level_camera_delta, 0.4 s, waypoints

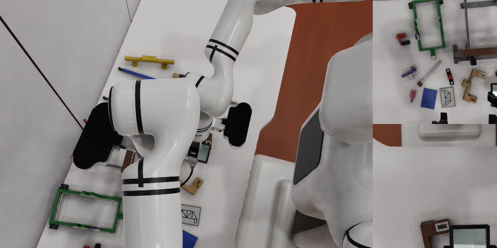R 24 894 286, -1 100 0, -26 0 -97, 53. L -39 667 155, 0 100 0, 30 0 95, 62. Camera 949, 0 93 37, 100 0 0

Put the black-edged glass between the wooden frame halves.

R495510485500501500459 L500500500500500500500
